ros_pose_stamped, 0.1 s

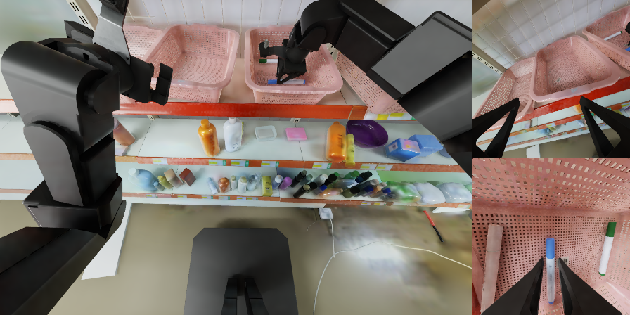R 704 -119 31, 29 19 -94, 96 -2 29, 24. L 529 216 171, 93 0 -37, -15 -91 -39, 99. Base. Camera 218 26 338, 50 0 -87, 1 -100 0
right_pose: {position: {x: 0.7038, y: -0.1189, z: 0.0310}, orientation: {x: 0.692, y: 0.700, z: 0.173, w: 0.034}}
right_gripper: {position: 0.0239}
left_pose: {position: {x: 0.5290, y: 0.2160, z: 0.1711}, orientation: {x: -0.808, y: 0.178, z: -0.548, w: 0.122}}
left_gripper: {position: 0.0991}
base: {forward: 0.0000, left: 0.0000, turn_left: 0.000}

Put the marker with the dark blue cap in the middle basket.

right_pose: {position: {x: 0.7033, y: -0.1200, z: 0.0332}, orientation: {x: 0.695, y: 0.698, z: 0.168, w: 0.047}}
right_gripper: {position: 0.0251}
